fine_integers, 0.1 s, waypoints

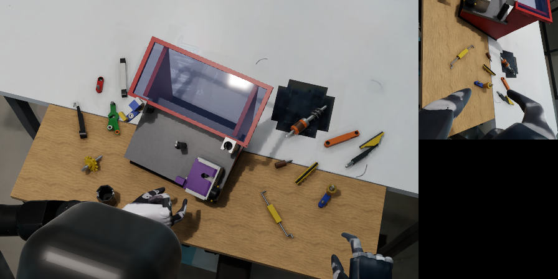R 321 -297 217, 63 49 -60, 71 -5 70, 43, tips 3 84 170, 1 145 182, -12 97 120, -32 101 120, -51 103 119. L 353 58 108, 92 -15 -35, -16 -99 1, 47, tips -14 102 158, -14 168 162, 5 116 106, 20 117 104, 41 119 105. Camera -16 -147 1315, 39 13 -91, 31 -95 0
32095,-29680,21740,17172,20298,12923,4257,262,8450,16960,111,14483,18237,-1198,9666,12007,-3211,10069,11959,-5069,10349,11868,35271,5819,10763,24929,-1882,17286,4704,-1387,10183,15778,-1445,16818,16150,473,11590,10628,2015,11652,10360,4110,11943,10451

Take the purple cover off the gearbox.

32120,-29563,21706,17154,20315,13135,4028,263,8440,16962,111,14491,18238,-1198,9666,12006,-3211,10069,11959,-5069,10349,11868,36644,6011,10727,24946,-1860,17361,4434,-1394,10087,15798,-1446,16826,16150,473,11590,10628,2015,11652,10360,4110,11943,10451
